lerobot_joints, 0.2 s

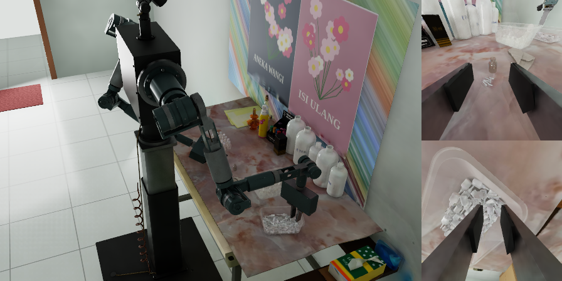R joints -77 76 88 -79 13 92 -19, 517 -392 68, 0 -1 -100, 30 -95 1, 21. L joints -60 -92 123 -81 23 -14 -3, 398 100 52, 73 -61 -31, -65 -76 0, 45. Torso joints 221. Base. Camera -261 -1432 1303, 30 77 -56, 93 -36 0
{"right_j1.pos": -77.1, "right_j2.pos": 76.2, "right_j3.pos": 88.5, "right_j4.pos": -79.4, "right_j5.pos": 13.4, "right_j6.pos": 92.4, "right_j7.pos": -18.6, "right_grip.pos": 26, "left_j1.pos": -59.9, "left_j2.pos": -91.5, "left_j3.pos": 122.5, "left_j4.pos": -81.3, "left_j5.pos": 23.1, "left_j6.pos": -14.1, "left_j7.pos": -2.6, "left_grip.pos": 56, "t1.pos": 220.9, "forward.pos": 0.0, "left.pos": 0.0, "turn_left.pos": 0.0}

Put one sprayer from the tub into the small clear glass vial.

{"right_j1.pos": -77.1, "right_j2.pos": 76.2, "right_j3.pos": 88.5, "right_j4.pos": -79.4, "right_j5.pos": 13.4, "right_j6.pos": 92.4, "right_j7.pos": -18.6, "right_grip.pos": 26, "left_j1.pos": -60.0, "left_j2.pos": -91.7, "left_j3.pos": 122.5, "left_j4.pos": -80.5, "left_j5.pos": 23.1, "left_j6.pos": -14.4, "left_j7.pos": -2.5, "left_grip.pos": 56, "t1.pos": 220.9, "forward.pos": -0.1, "left.pos": 0.0, "turn_left.pos": 0.0}
